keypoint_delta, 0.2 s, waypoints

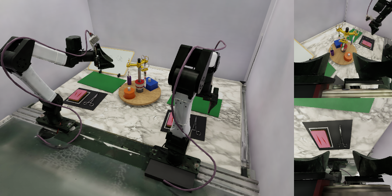R 245 557 682, 5 99 13, 94 0 -35, 87. L -195 448 941, 97 7 24, 25 -9 -96, 87. Camera 673, 0 59 80, 100 0 0

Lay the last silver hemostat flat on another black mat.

done
